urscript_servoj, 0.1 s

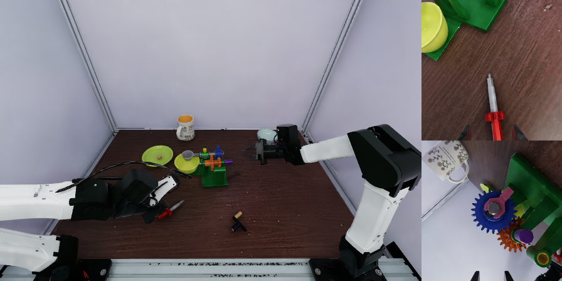R joints 20 104 55 20 -45 107, 394 -140 140, 35 87 -36, -70 -2 -72, 20. L joints -65 64 36 -22 -18 0, 175 153 124, 54 -40 -74, -77 -58 -25, 34. Camera -171 6 665, 77 -1 -63, 0 -100 1
servoj([0.3461, 1.8161, 0.9542, 0.3418, -0.7874, 1.8730]) # right
rq_move(202) # right
servoj([-1.1419, 1.1232, 0.6264, -0.3870, -0.3226, 0.0019]) # left
rq_move(164) # left

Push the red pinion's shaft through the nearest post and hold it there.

servoj([0.3356, 1.8083, 0.9522, 0.3149, -0.8263, 1.8634]) # right
rq_move(205) # right
servoj([-1.3391, 0.9777, 0.3282, -0.1895, -0.6082, -0.1557]) # left
rq_move(163) # left
